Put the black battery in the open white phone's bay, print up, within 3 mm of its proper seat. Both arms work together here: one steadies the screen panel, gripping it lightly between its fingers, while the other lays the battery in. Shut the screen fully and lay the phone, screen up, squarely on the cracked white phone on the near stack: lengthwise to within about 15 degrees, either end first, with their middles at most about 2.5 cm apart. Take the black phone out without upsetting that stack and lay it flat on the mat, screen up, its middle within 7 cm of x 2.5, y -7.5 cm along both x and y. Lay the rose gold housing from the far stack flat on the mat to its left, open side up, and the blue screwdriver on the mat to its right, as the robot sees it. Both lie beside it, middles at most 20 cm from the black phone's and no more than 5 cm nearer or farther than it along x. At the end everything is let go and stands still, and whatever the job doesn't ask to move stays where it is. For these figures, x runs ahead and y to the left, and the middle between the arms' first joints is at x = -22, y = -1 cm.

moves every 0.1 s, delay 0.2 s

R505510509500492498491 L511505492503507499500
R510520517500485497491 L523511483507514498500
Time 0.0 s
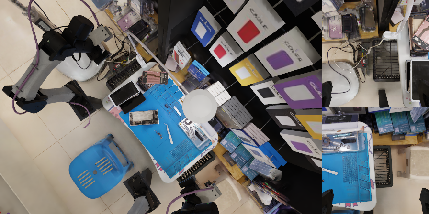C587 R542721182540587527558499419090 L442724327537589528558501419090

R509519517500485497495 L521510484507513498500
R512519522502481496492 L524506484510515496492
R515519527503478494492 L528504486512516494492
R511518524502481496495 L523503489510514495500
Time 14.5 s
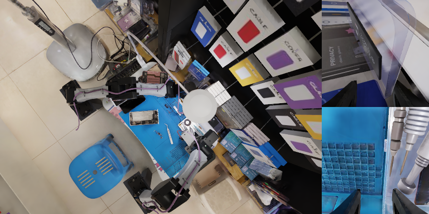C587 R544794214496600495576506565033 L561796266578543455460590516037

R512469523511501497500 L508478502501501491500
R513480530517500499500 L507480503501500493500
R518483543523499499500 L507482503501500494500
R523485554528499498500 L506485503500499496500
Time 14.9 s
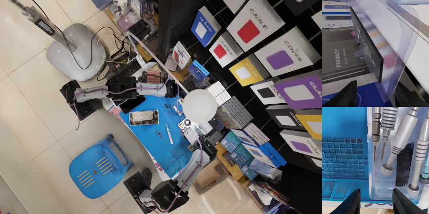C587 R548786217497600498576503565033 L561794266578540453464592517037

R521491546523500498500 L505487503500499497500
R522495547524499499500 L504488502
R524494550525499499500 L504490502
R523491545523499498500 L504491502
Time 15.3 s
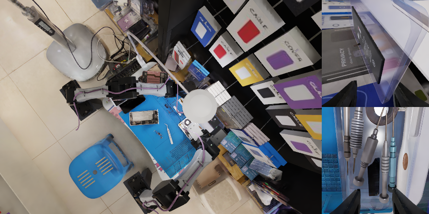C587 R551784227497599515574492567033 L562793266579538452466592517037

R525489544524499498507 L503492502
R524488541524499498507 L502495502
R525488540523499498500 L500497501
R521489533520500498500 L500498501
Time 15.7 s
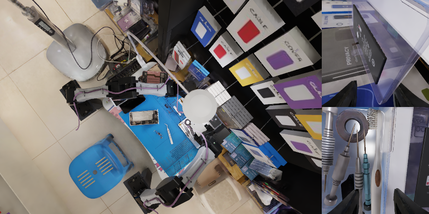C587 R556785236495596529573484566037 L563791266580537452468593518037

R519488530518500498513 L500498501
R518487527517499498513 L500498501
R519487525517499498508 L500498501
R519487523516500497500 L500498501
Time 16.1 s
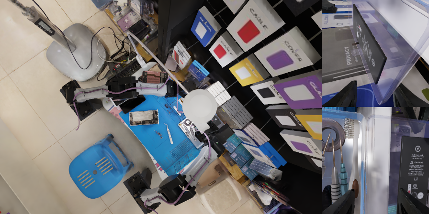C587 R559786242494592539573477564048 L563791266580537452468593517037

R517487522515500497500 L500498501
R517487522515500497500 L500498501
R516488522515499498500
R517487521514500498500
